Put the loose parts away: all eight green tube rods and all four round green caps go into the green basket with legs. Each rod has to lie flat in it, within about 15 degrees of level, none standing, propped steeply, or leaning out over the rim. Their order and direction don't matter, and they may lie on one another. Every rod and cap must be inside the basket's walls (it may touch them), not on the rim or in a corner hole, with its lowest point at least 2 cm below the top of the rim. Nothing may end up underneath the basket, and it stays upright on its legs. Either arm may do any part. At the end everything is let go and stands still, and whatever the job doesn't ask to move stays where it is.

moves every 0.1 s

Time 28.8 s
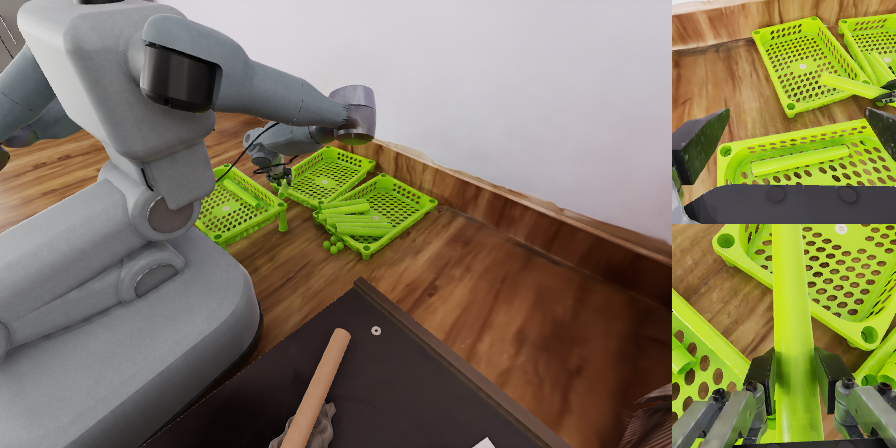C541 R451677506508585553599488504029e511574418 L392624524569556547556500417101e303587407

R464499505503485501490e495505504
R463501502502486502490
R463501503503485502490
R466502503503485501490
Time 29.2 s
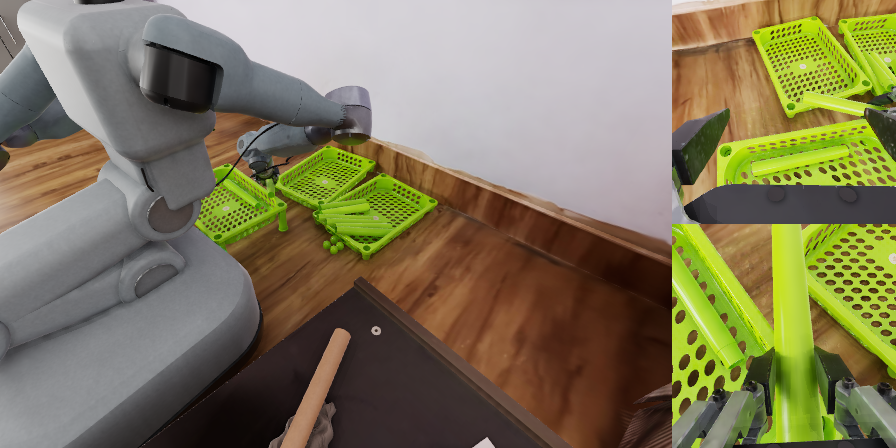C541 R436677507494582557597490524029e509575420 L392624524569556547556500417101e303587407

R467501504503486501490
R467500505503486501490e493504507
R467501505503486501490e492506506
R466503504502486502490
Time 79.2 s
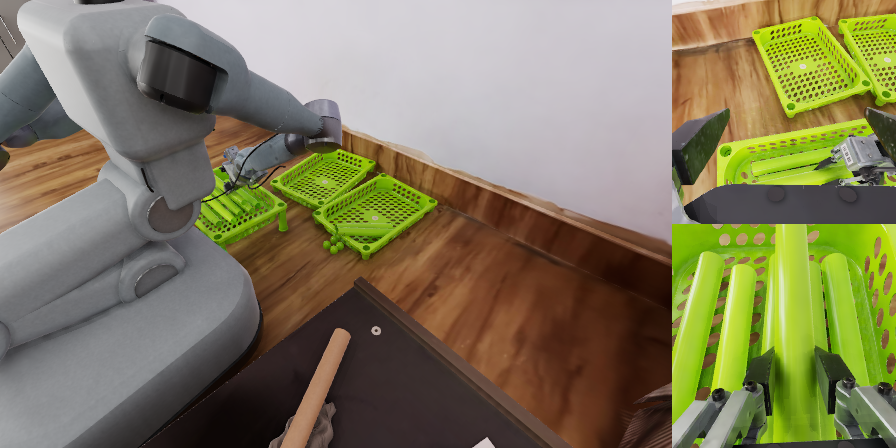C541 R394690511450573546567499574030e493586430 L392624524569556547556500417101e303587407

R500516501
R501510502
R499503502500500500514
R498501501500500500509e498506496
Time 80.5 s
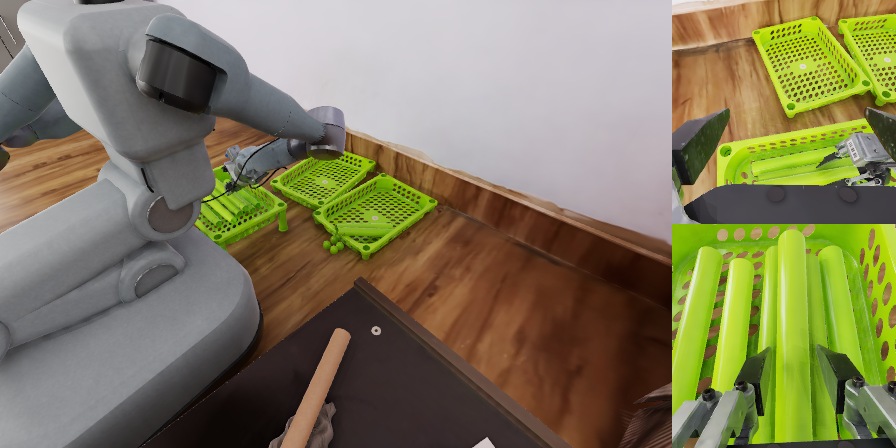C541 R396687510451574546568499574038e496587425 L392624524569556547556500417101e303587407

R505463499501499501505e517491489
R508463498501500501505
R505477499
R499490501
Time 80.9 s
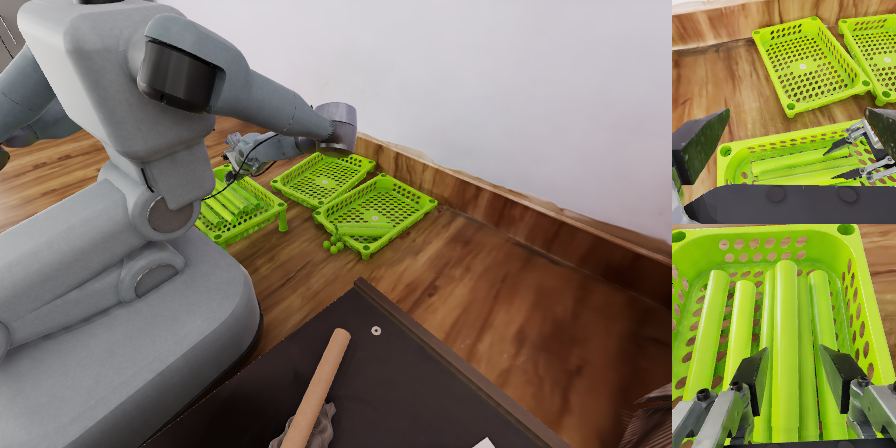C541 R399676510451573547568499573042e502584422 L392624524569556547556500417101e303587407

R498499499
hold
hold
R501499503500501501500e500500500
R508497513501505501500e500502498
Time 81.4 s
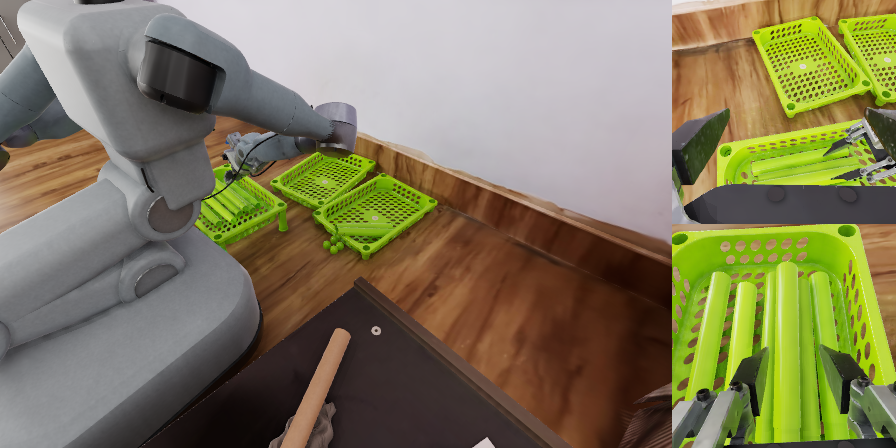C541 R399676510451573547569499573042e502585422 L392624524569556547556500417101e303587407

R519494526503512501500e500504496
R531491538504519502500e500506493
R543491543503523503500e499509491
R558492546503528502500e499510488
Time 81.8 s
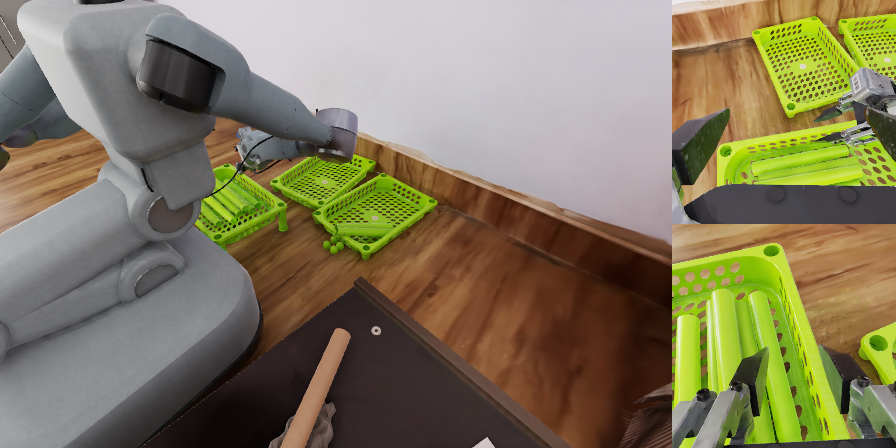C541 R414672526465569563586499550042e501587419 L392624524569556547556500417101e303587407

R574494544503532501500e499511487
R585498535501535502500e499512485
R597503523499538501500e498513484
R605509508497540500500e498513484
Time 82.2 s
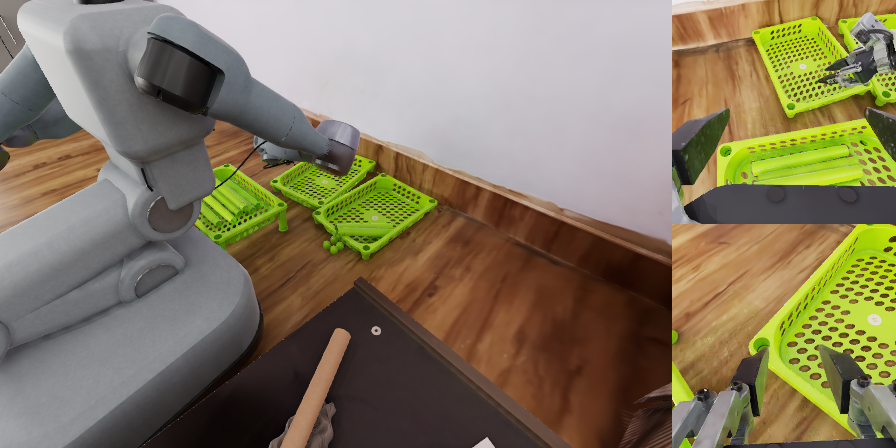C541 R450672538501569572600499500042e501592413 L392624524569556547556500417101e303587407

R606515490494541501500e497513483
R604520472492541501500e497513482
R598523456490539500500e497512482
R586526441488537500500e497511483
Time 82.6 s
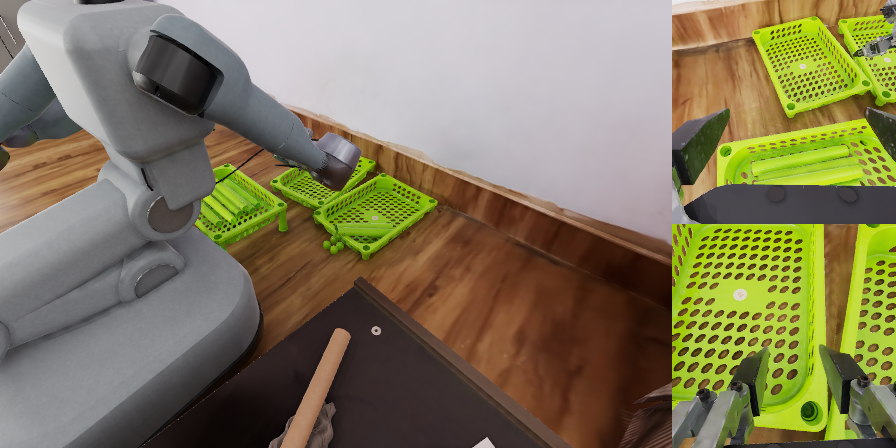C541 R492681524538577551583495445042e500597406 L392624524569556547556500417101e303587407

R573526432486535501500e497510484
R558523429486532502500e497509485
R545519431487529502500e497508486
R532516436488524502500e497507488
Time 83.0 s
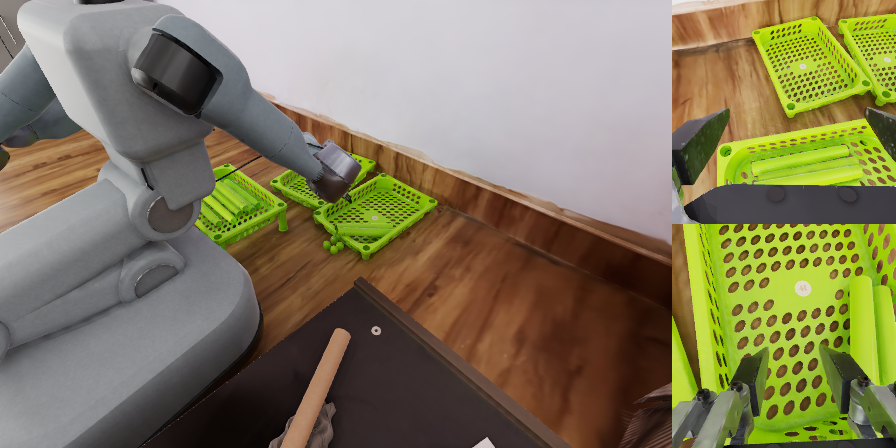C541 R515690496551585514552483417042e499600401 L392624524569556547556500417101e303587407

R520513446489519502500e498505490
R513508459492514502500e499503493
R507504477496508501500e499502495
R504502491498503500500e499501498
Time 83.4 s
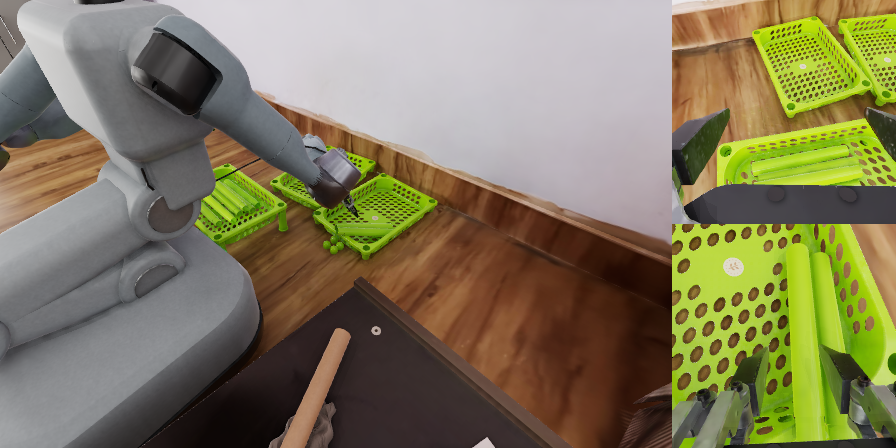C541 R519693482550587497539475411042e498601398 L392624524569556547556500417101e303587407

R500501498
hold
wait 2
R506509499500501501500
R513518497
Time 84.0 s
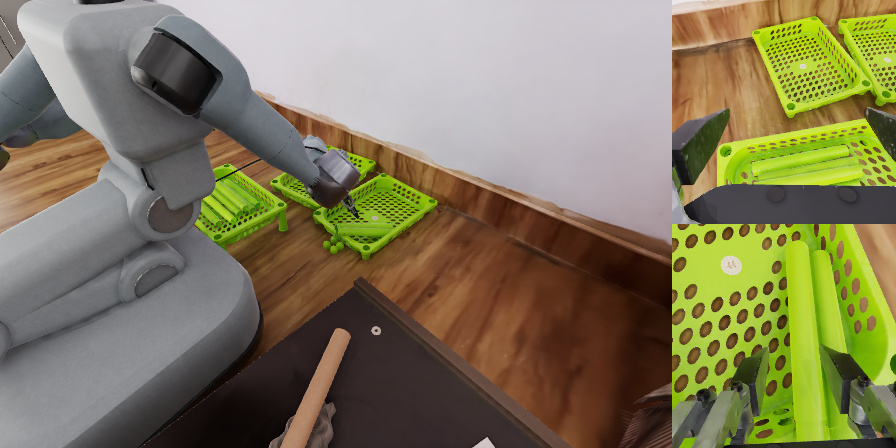C541 R521695481549587497538475411042e498602398 L392624524569556547556500417101e303587407

R516522494500502500500
R515522494
R508521497
R504519497
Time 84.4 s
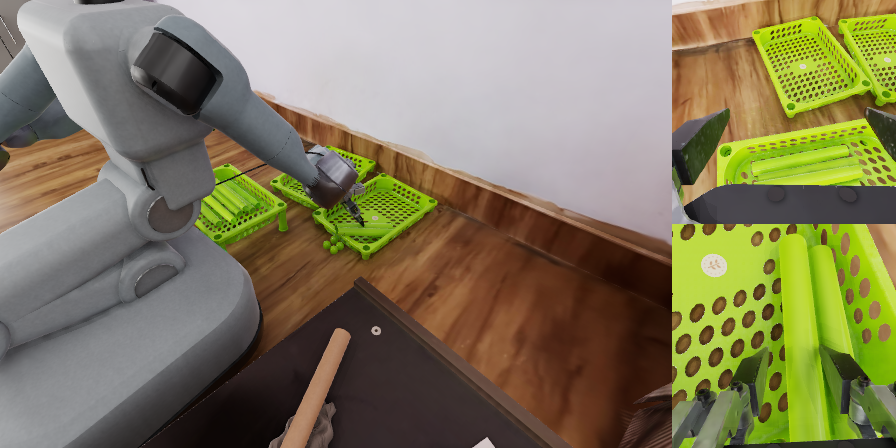C541 R526702480549587496537475410042e497602399 L392624524569556547556500417101e303587407

R500516498e499498507
R499513498e500498506
R502505501
R502500502
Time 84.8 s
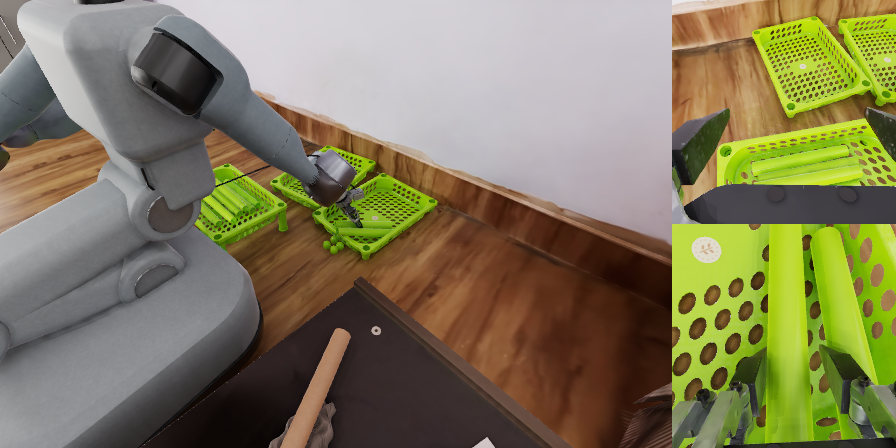C541 R525708479549587495537475410042e496602401 L392624524569556547556500417101e303587407

R502499501500500499460
R502499501500500499460
R501499501500500500470
R501499501501500500472
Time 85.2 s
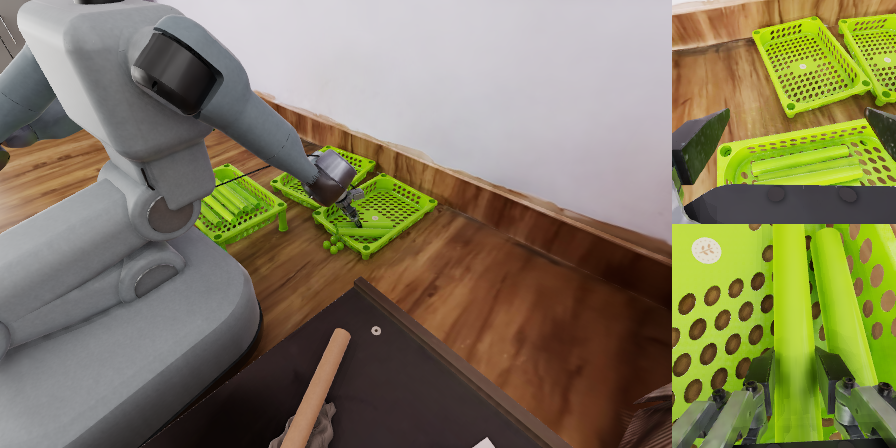C541 R525708479549587495537474410029e496602401 L392624524569556547556500417101e303587407

R501499501501500500472
R501499501500500500472
R501488501
R501475501
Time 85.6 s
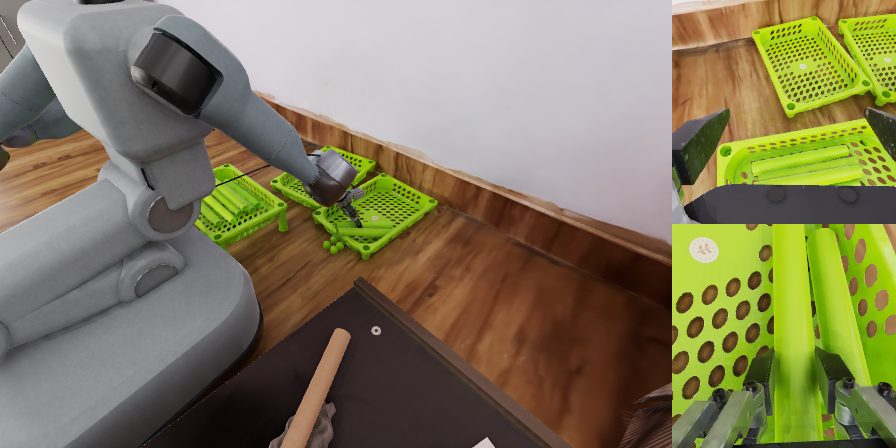C541 R525705478549587494536474411029e497602399 L392624524569556547556500417101e303587407

R502465505502496500490
R500462506503492500490
R494463506503488500490
R488464508504486501490e523481483
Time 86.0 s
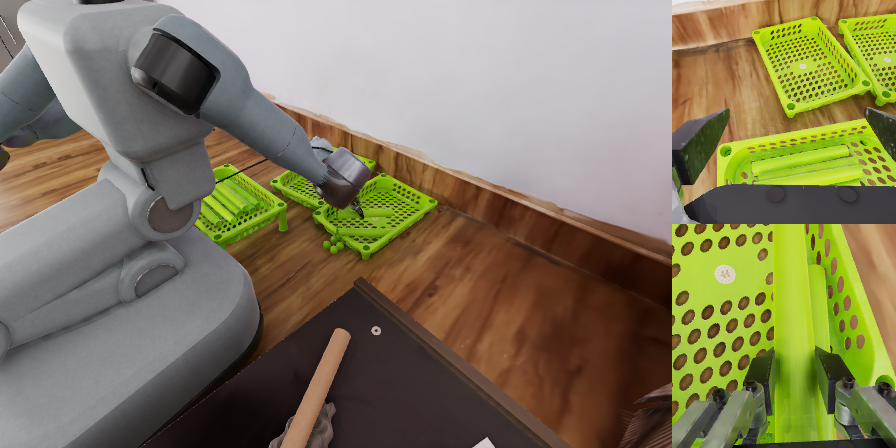C541 R524691479549587503547476415029e504598393 L392624524569556547556500417101e303587407

R490478506502491500490e516486492
R497491504501496499490
R498499502
hold
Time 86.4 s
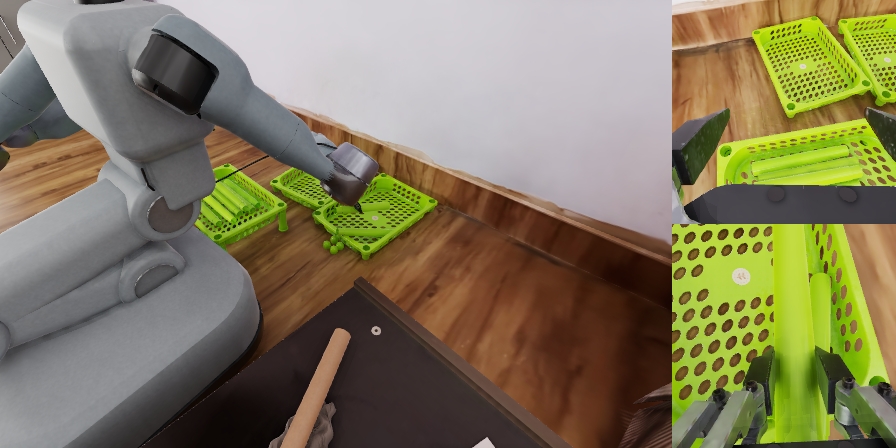C541 R523687480549587506551477417029e508594391 L392624524569556547556500417101e303587407

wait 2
R489492504501494500490
R478484508502488501490
R469483512503485501490
R468484513503485501490
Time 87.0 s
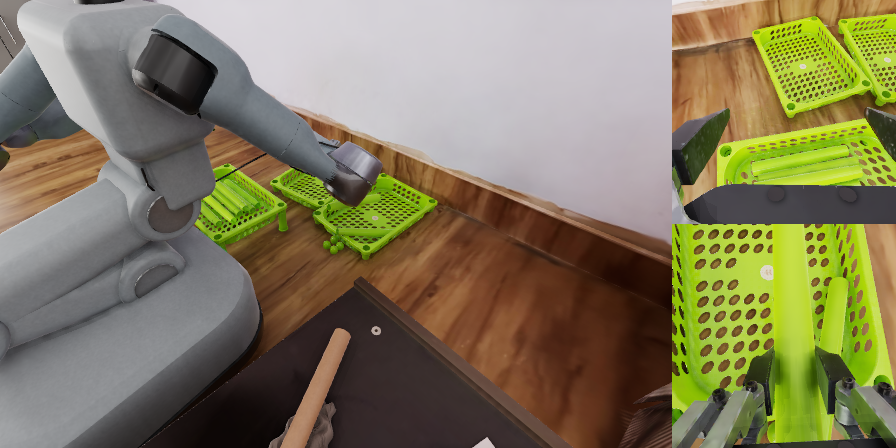C541 R516683483547587515562479424029e509593389 L392624524569556547556500417101e303587407

R465489511503485501490
R467490511503486501490
R465494510502486501490e506492503
R465494511503485501490e506492505
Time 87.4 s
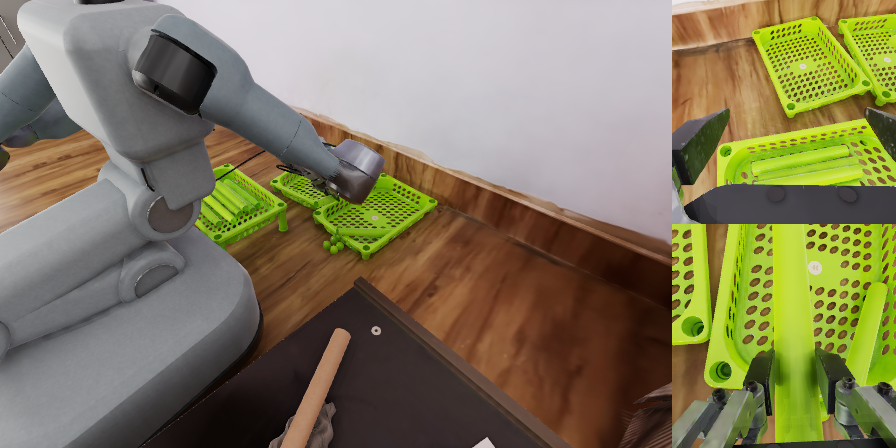C541 R499679488540587529578483440029e511591389 L392624524569556547556500417101e303587407

R467495512503485500490
R466496510502485500490
R464498511502485501490
R464498512502486501490
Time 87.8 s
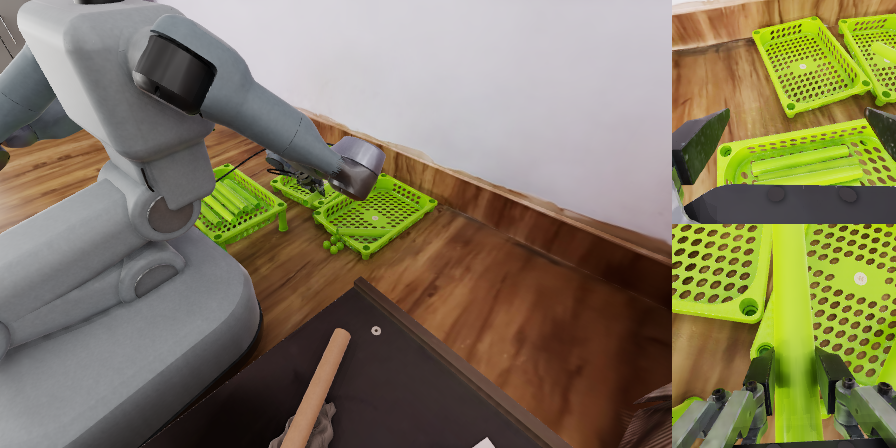C541 R486678492533586539589486457029e511590390 L392624524569556547556500417101e303587407

R466498511502486501490
R465498511503485501490
R466499511503485501490
R464500511502486501490
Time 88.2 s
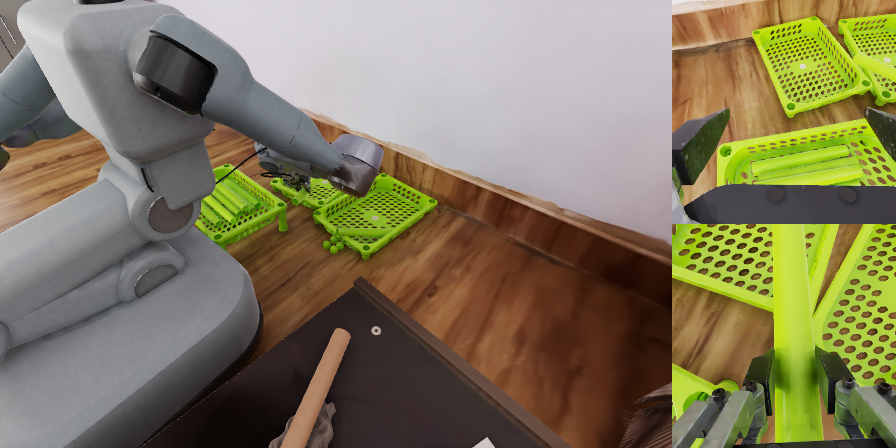C541 R471678497522585548597488477029e511590393 L392624524569556547556500417101e303587407

R465499511502486500490e502492517
R465499511502485500490e503490519
R467499511503485500490
R467500510503486501490
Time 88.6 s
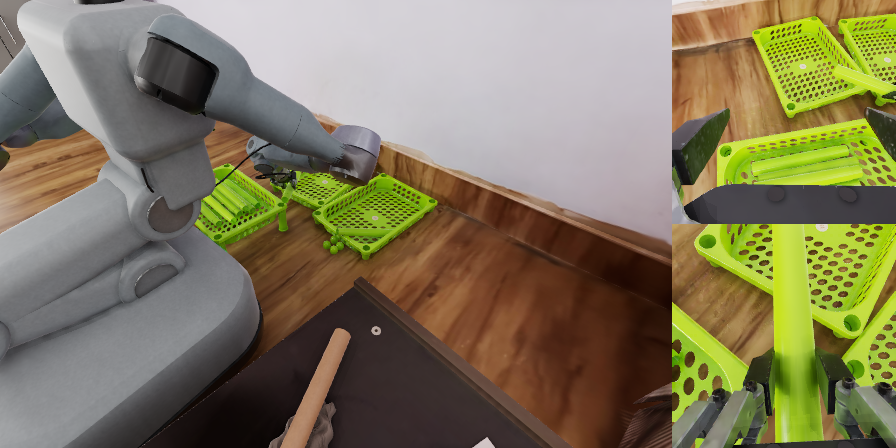C541 R456677501510583555599489497029e511587400 L392624524569556547556500417101e303587407

R467501509502486501490
R468500511502486500490e499489523
R468500512502486500490e499487526
R469500512503486500490
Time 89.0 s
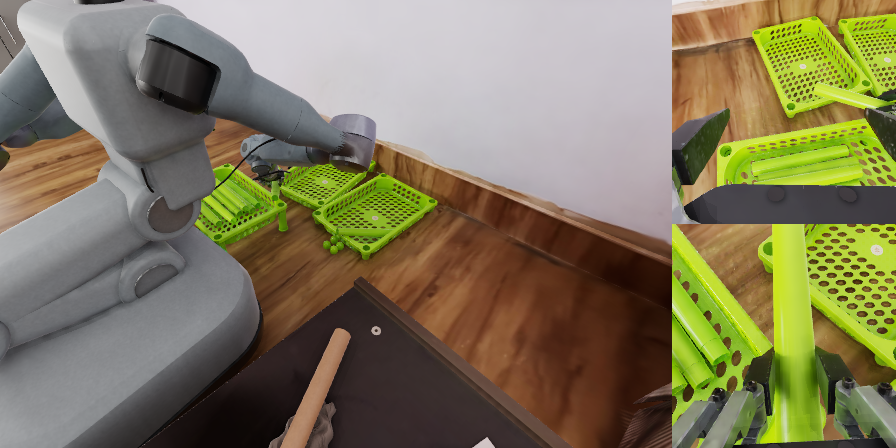C541 R442677506497581559598490518029e510584407 L392624524569556547556500417101e303587407

R469500511503486500490
R468501510502486500490
R469500511502486500490
R470501511502486500490e493490525
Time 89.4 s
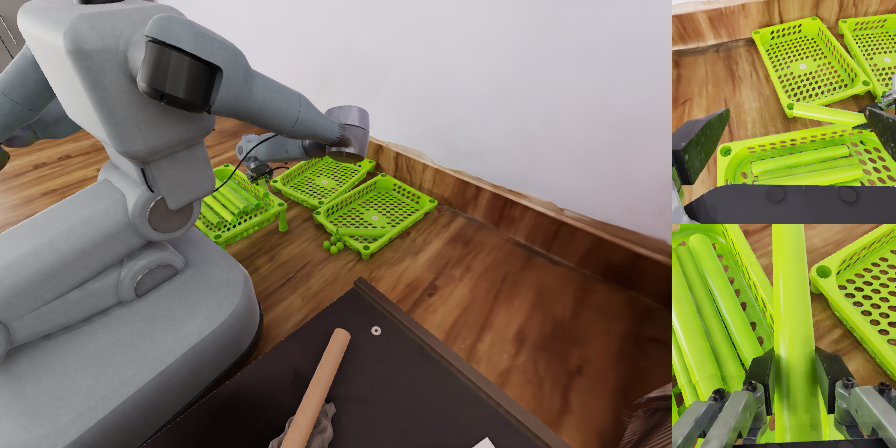C541 R427677509484579559592491538029e507583415 L392624524569556547556500417101e303587407

R470502512502486500490e491490526
R469502513503486500490
R470505512503487500490
R470507511502487500490
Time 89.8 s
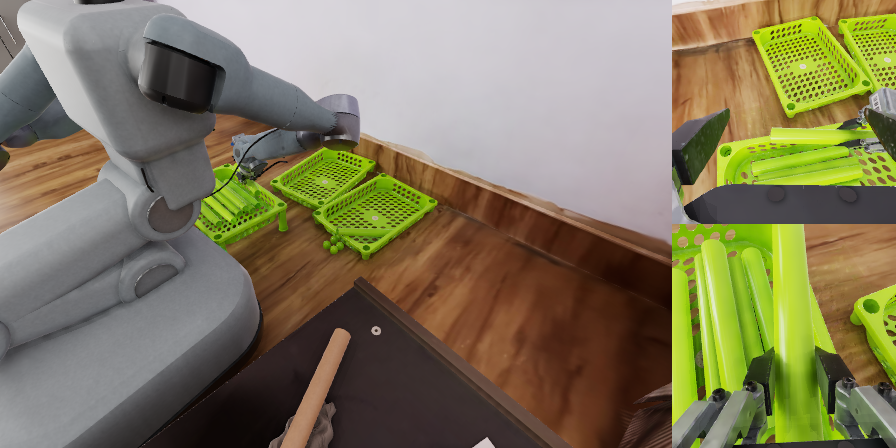C541 R413678513471576557583490556029e503580424 L392624524569556547556500417101e303587407

R472511511502486500490
R473514512503486500490
R483522509502490500490e483513507
R490527507501493500490e484519500
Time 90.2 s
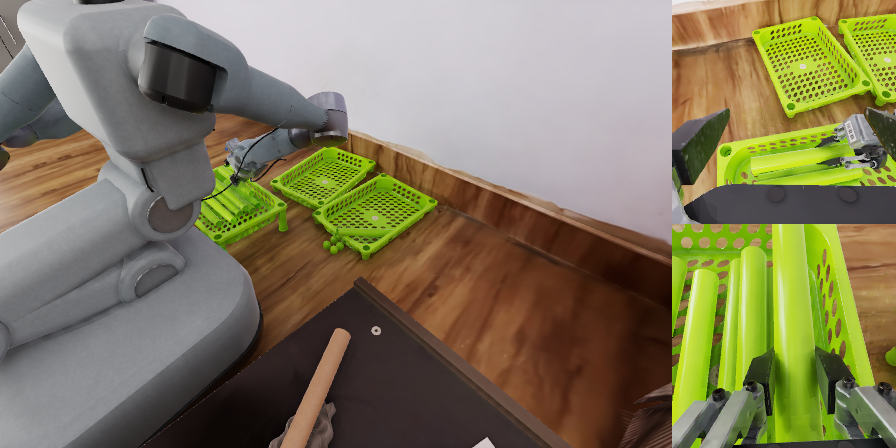C541 R402685517460574554571488570029e496582430 L392624524569556547556500417101e303587407

R497527503
R500521503
R502516501
R501511500e495515490
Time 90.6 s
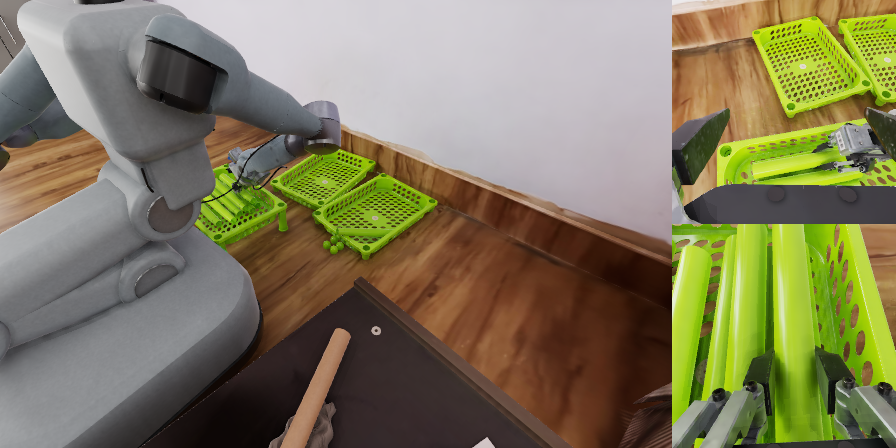C541 R402692517459574553570488570029e493586430 L392624524569556547556500417101e303587407

R500505500500500500514e498512490
R501502500500501501509
R502500502500501500507
hold
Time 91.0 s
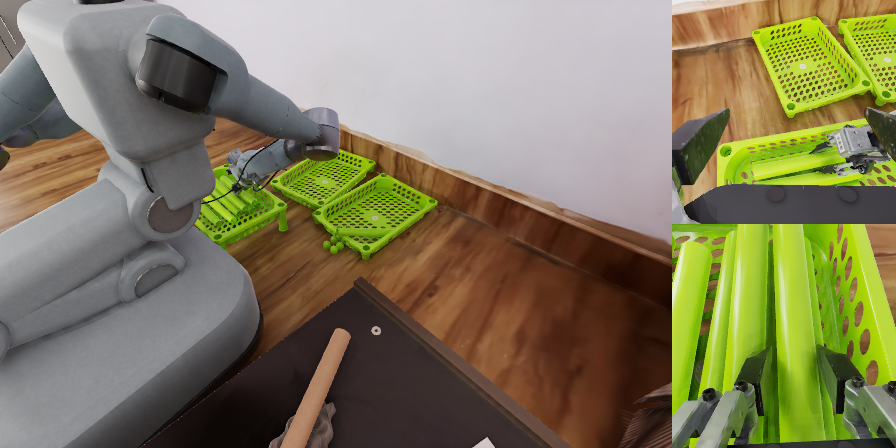C541 R402693517459574553570488571037e493589427 L392624524569556547556500417101e303587407

hold
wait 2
R503491497
R505481494
R505471496
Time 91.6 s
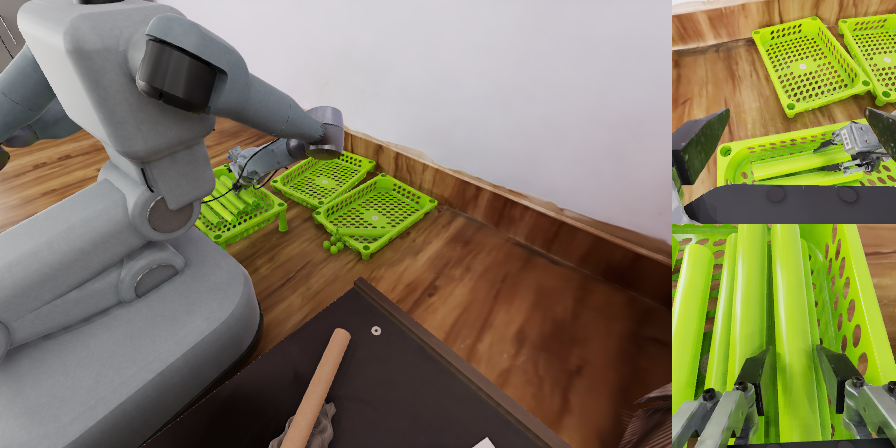C541 R404689516460575553570488570037e495588426 L392624524569556547556500417101e303587407

R503467499e516491492
R506465499501499500505e517490490
R508466497501499501505
R505478498
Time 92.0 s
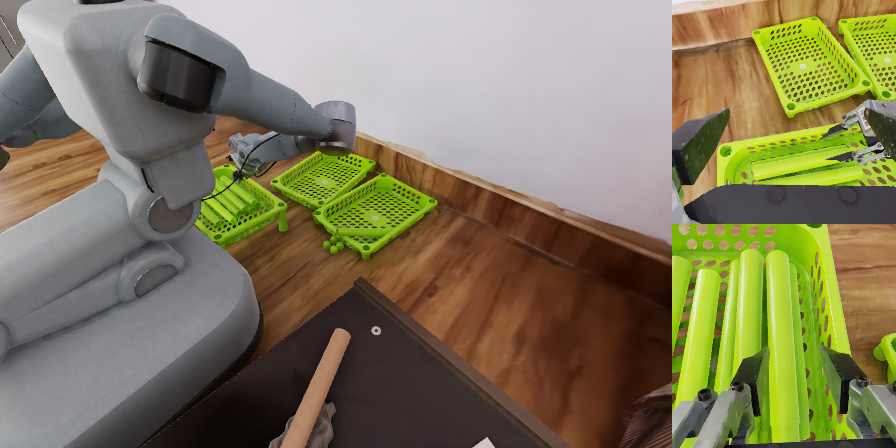C541 R407677515460574553570488570042e502584423 L392624524569556547556500417101e303587407

R500491499
R498499498
R500500499
hold
R502498502500502501500e501501498
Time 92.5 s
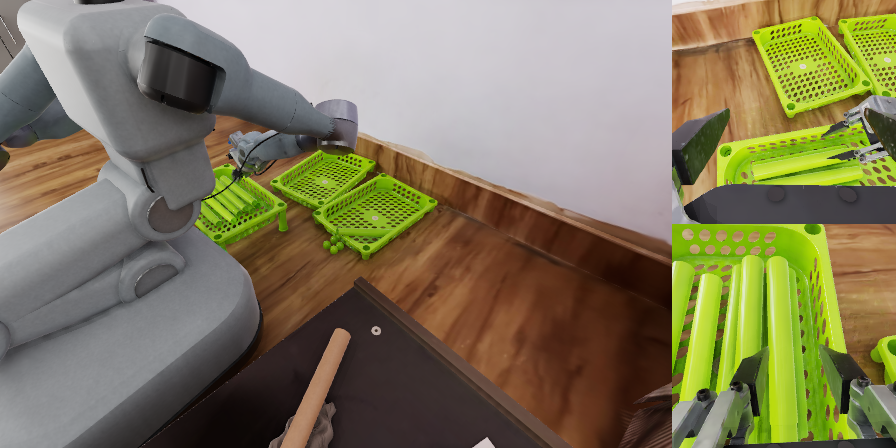C541 R407676515460574554570488570042e503583422 L392624524569556547556500417101e303587407

R509492510501509505500e503505491
R522486520502518509500e505510481
R538482525502527513500e507514472
R559483526502535515500e508517464
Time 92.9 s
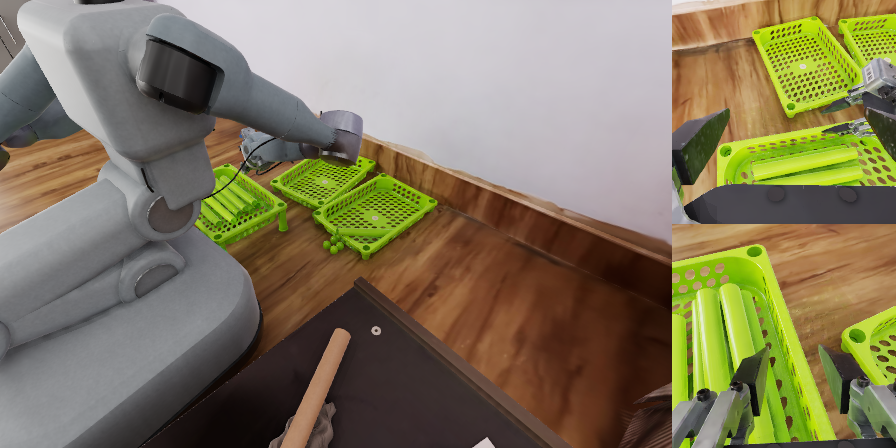C541 R419670524468568567590498544042e504587414 L392624524569556547556500417101e303587407

R582488519501542515500e507518458
R602498505498547515500e506517452
R616509484495550514500e505515449
R623519460491552512500e504512447
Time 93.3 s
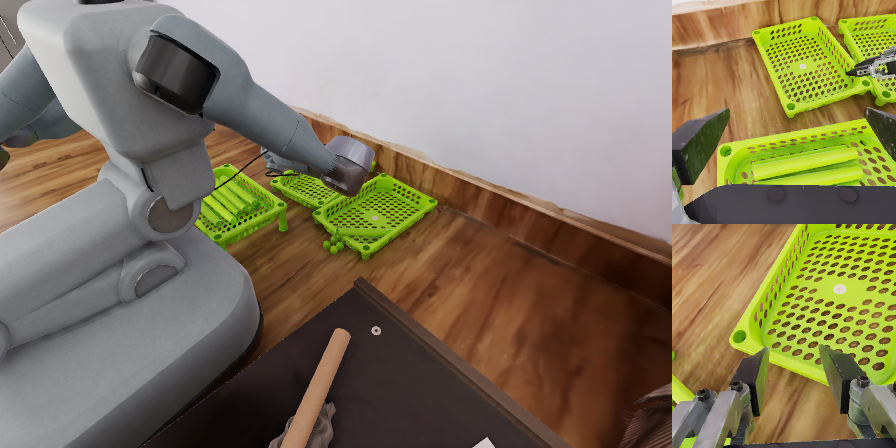C541 R464672522506569572595518475042e507594395 L392624524569556547556500417101e303587407

R618527436488551511500e502509447
R604529418486548510500e501505449
R586529407485543509500e501501453
R564523408486537508500e500499459
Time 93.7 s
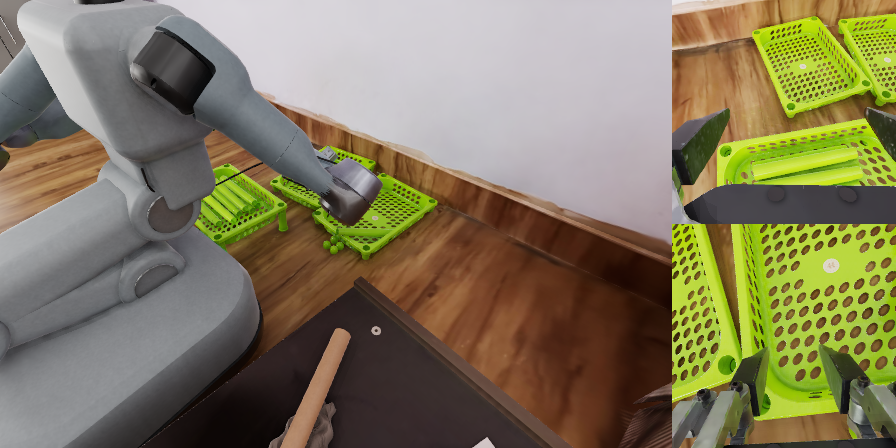C541 R506684488536584540554516418042e508595375 L392624524569556547556500417101e303587407

R544517418488531507500e499498466
R527510438490522505500e499498476
R514505464494513503500e500498486
R505501487499505501500e500499494
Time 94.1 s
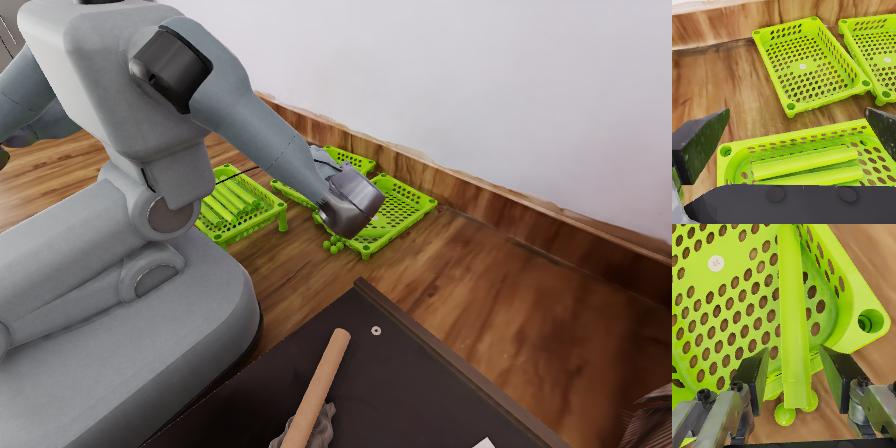C541 R516689465538591519529508404042e507595366 L392624524569556547556500417101e303587407

R500499498
hold
hold
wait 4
R508509503
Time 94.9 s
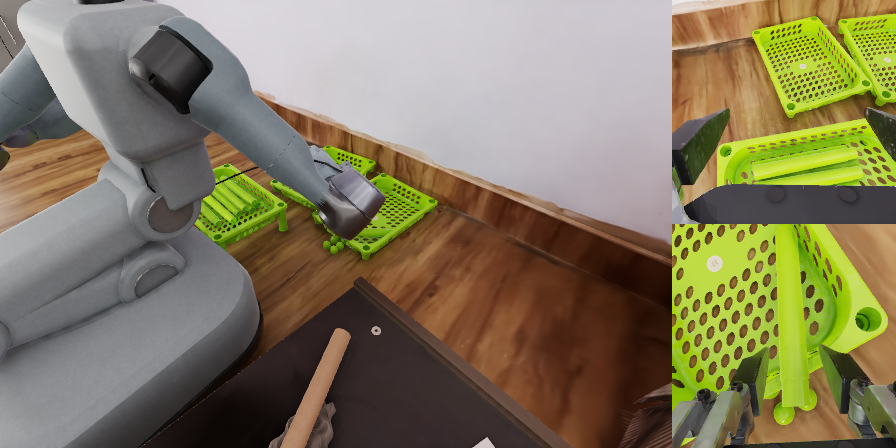C541 R516689465538590519528508404042e507595366 L392624524569556547556500417101e303587407

R516519506
R519525505
R518524505
R511522503
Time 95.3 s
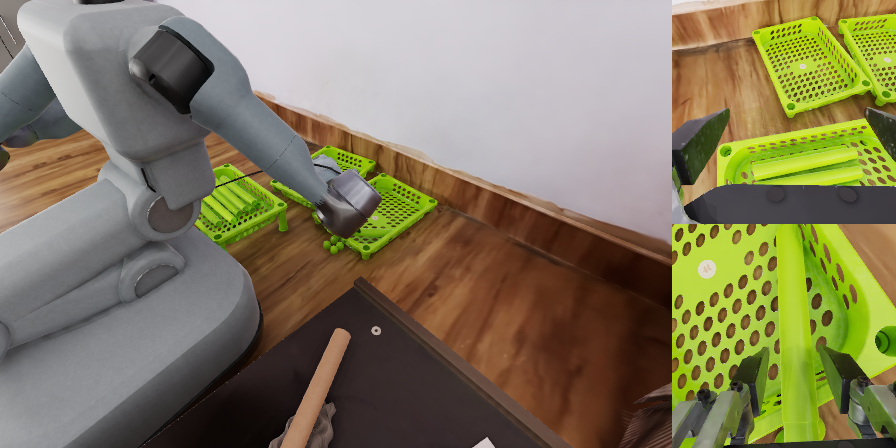C541 R522698468538590520528509404042e506597369 L392624524569556547556500417101e303587407

R505521500
R500518499
R498515498
R498509498
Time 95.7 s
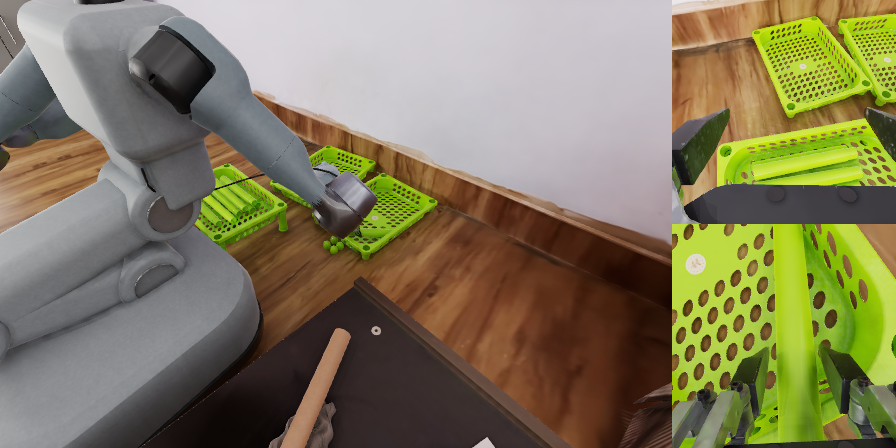C541 R523703468538590519528509404042e504599371 L392624524569556547556500417101e303587407

R498504499
R499502499500500500460
R499502499500500500460
R499502499499500500470
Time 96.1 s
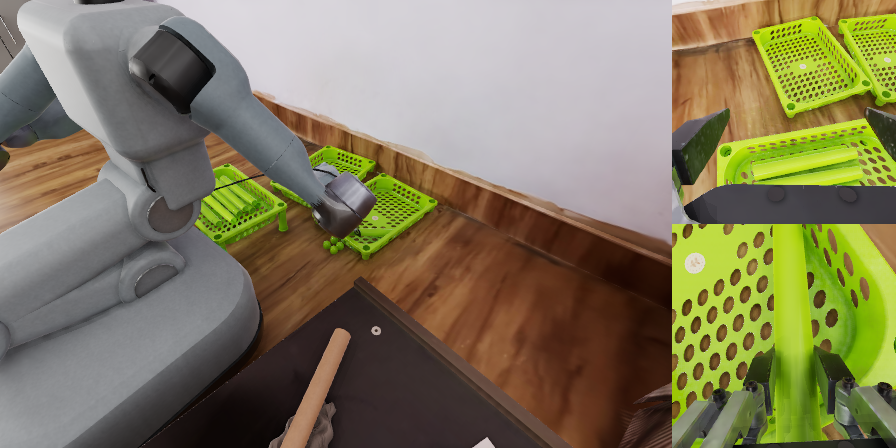C541 R523704469539590520528509404029e504599371 L392624524569556547556500417101e303587407

R499502498499500500472
R499502498499500500472
R499502498500500500472
R499489498
R498477499
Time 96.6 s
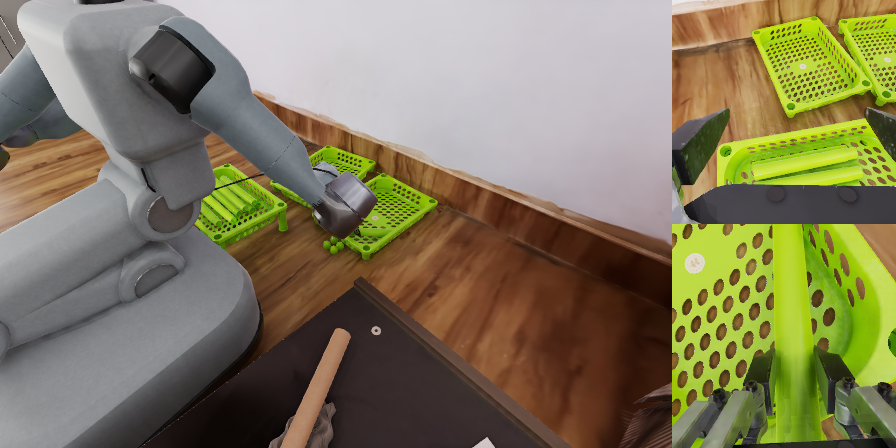C541 R522702467539590519528508404029e505598370 L392624524569556547556500417101e303587407

R499467501500496500490
R500463504501492500490
R493464505502489499490
R485466507503487499490
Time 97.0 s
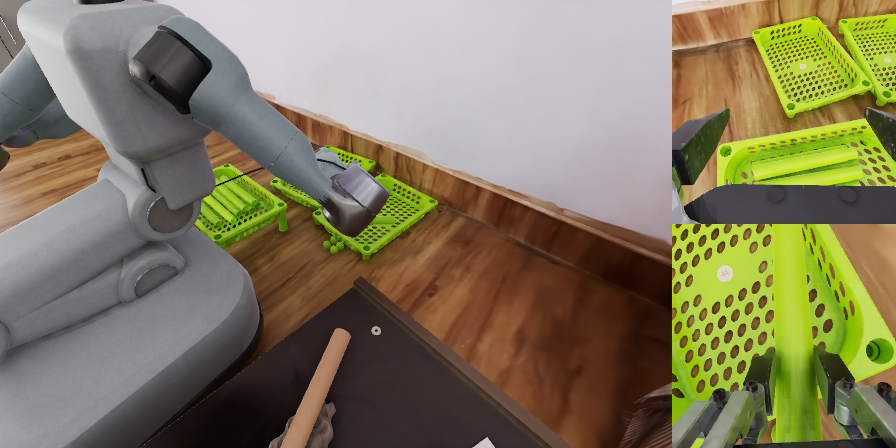C541 R521688468537590524538509408029e509592365 L392624524569556547556500417101e303587407

R487480505502491500490
R495493502501497500490
hold
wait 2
R488494503501493499490
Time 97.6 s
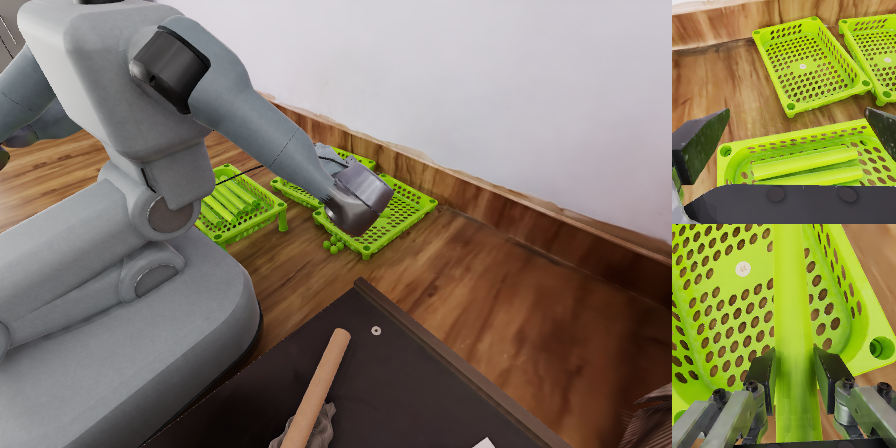C541 R518684469536589528544510411029e511590363 L392624524569556547556500417101e303587407

R476487507502486498490
R466486509502484499490
R464489510502484499490
R463492510503484499490
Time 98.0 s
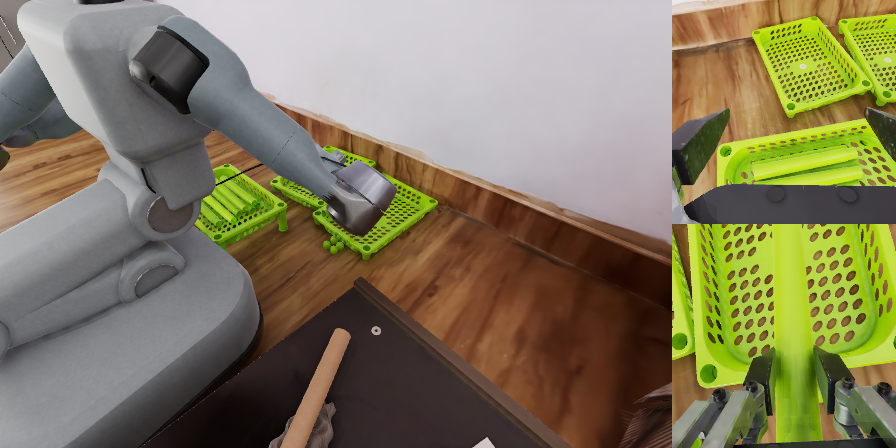C541 R506679473531587538563512423029e512588362 L392624524569556547556500417101e303587407

R463494509503484499490
R463496508502484499490
R463498508502484499490
R464498509502484499490
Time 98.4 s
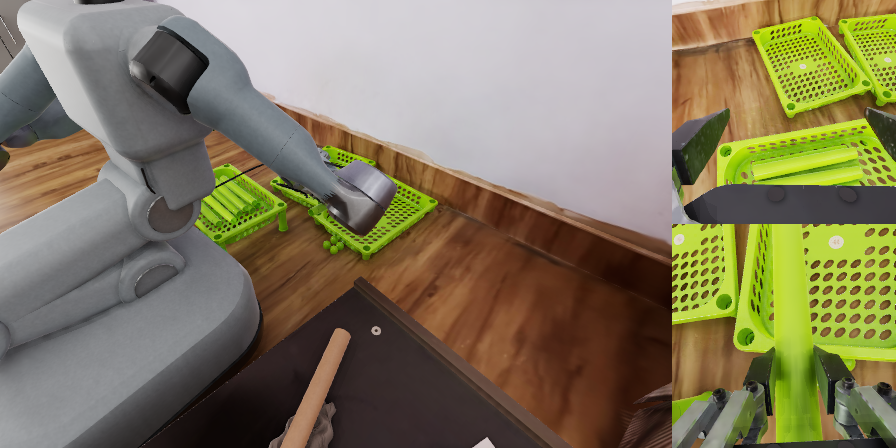C541 R491678477523585548579513440029e512588362 L392624524569556547556500417101e303587407

R463499509502484499490
R463499510502484499490
R463499509502484499490
R463499510502486499490
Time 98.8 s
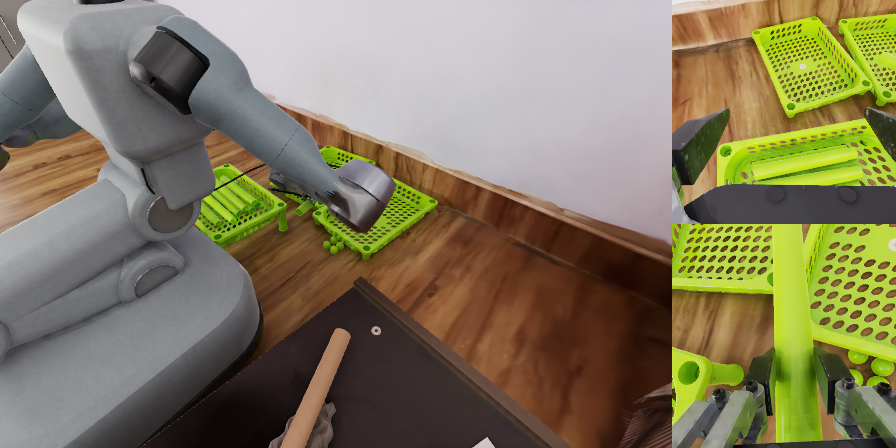C541 R477677480513583554591512459029e512589364 L392624524569556547556500417101e303587407

R463500509502488500490
R462500509501489500490
R464500509501490499490
R463500510502489499490
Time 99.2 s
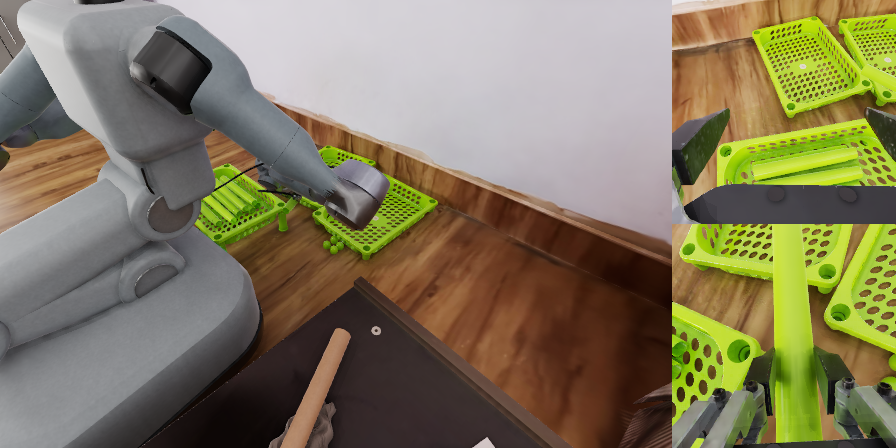C541 R464677484506582558595512472029e510592369 L392624524569556547556500417101e303587407

R465501508501489499490
R465501508501489499490
R465500510502489499490
R465501509501490499490
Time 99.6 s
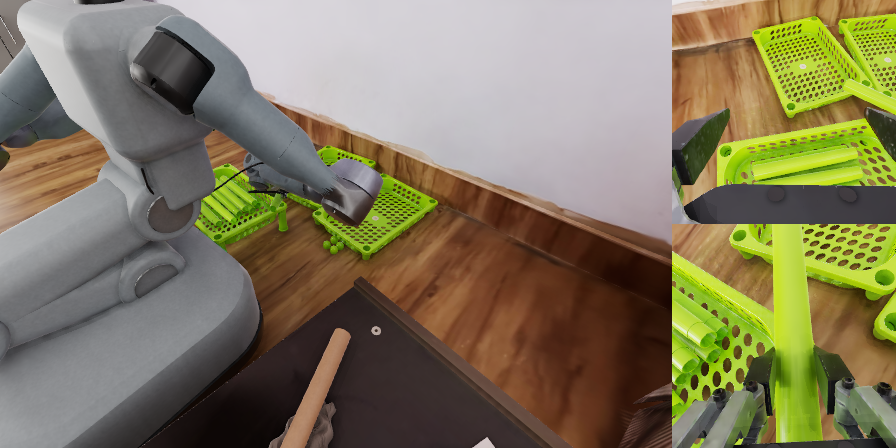C541 R447677488497580560599511490029e508595376 L392624524569556547556500417101e303587407

R466501509501490499490
R465501509502489499490
R467502508501489499490
R466502508501487499490
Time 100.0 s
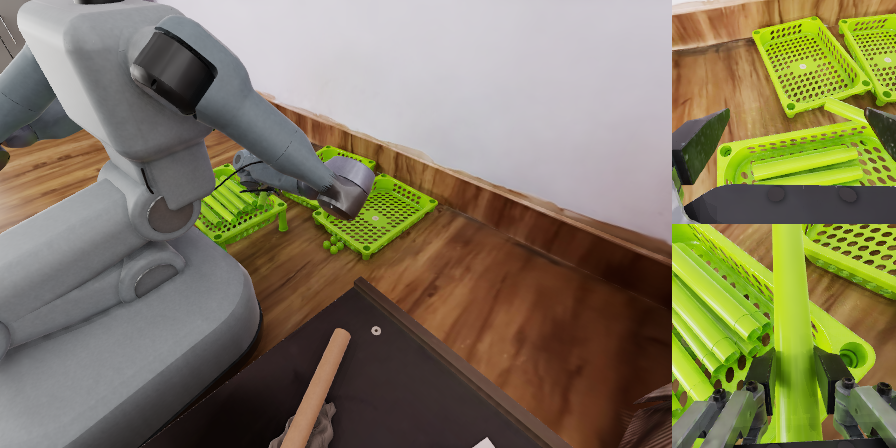C541 R432677491488578561599511506029e506597384 L392624524569556547556500417101e303587407

R467500510502486498490
R467501509502485498490e501494531
R466502509502484498490e502491534
R468502510503484498490
